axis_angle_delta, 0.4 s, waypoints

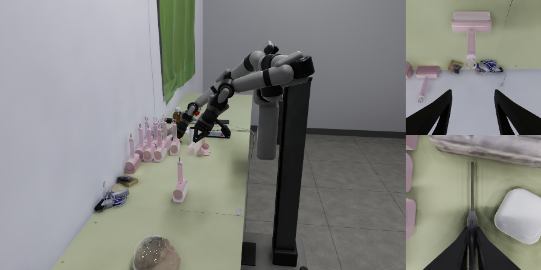R 528 -283 14, 49 5 -87, 2 -100 -4, 10. L 278 360 283, 50 1 -87, -1 100 0, 49. Camera 28 1791 825, 14 -93 -34, -99 -15 0

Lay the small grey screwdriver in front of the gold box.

right position: -1.3 0.1 8.2; rotation: 0.18 -0.96 -0.20 0.1; gripper: 0.0
left position: 0.0 0.0 0.0; gripper: 5.0
